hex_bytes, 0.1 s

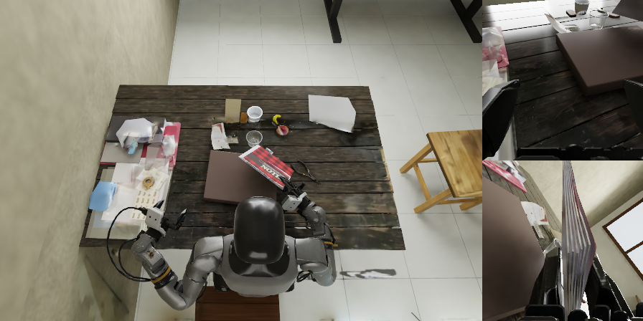R 145 958 420, -66 -1 75, 50 -75 43, 16. L -224 939 313, 38 28 88, 92 -4 -39, 82. Camera 1091, 1 89 46, 100 -1 0

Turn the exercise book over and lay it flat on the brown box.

7F87BA82585A865747FFF800800800800800800000
